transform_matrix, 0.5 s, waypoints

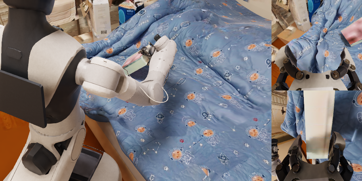R 589 -173 148, 41 63 -66, 3 -74 -68, 77. L 456 230 216, 95 -17 -25, -17 -99 3, 126. Camera -601 -613 1041, 68 28 -67, 38 -93 0
right matrix: 0.911 0.030 0.412 0.589 -0.258 -0.736 0.625 -0.173 0.322 -0.676 -0.663 0.148; gripper: 0.077
left matrix: 0.249 -0.167 0.954 0.456 -0.013 -0.985 -0.169 0.230 0.968 0.030 -0.247 0.216; gripper: 0.126

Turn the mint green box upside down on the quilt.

right matrix: 0.882 0.025 0.470 0.590 -0.367 -0.590 0.720 -0.215 0.295 -0.807 -0.511 0.097; gripper: 0.087
